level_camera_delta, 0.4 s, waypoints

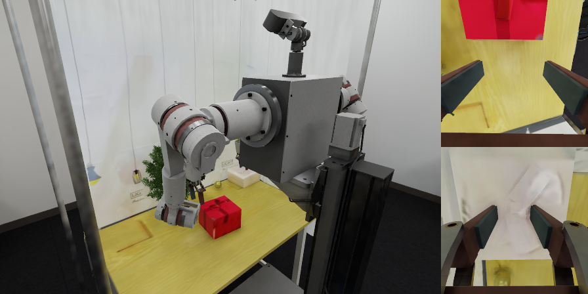R 157 672 1451, 14 98 12, 67 0 -74, 45. L -102 597 919, 15 98 -16, 53 -21 -82, 77. Camera 771, 0 34 94, 100 0 0

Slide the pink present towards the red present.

R498503364499500499499 L500503499499499501501
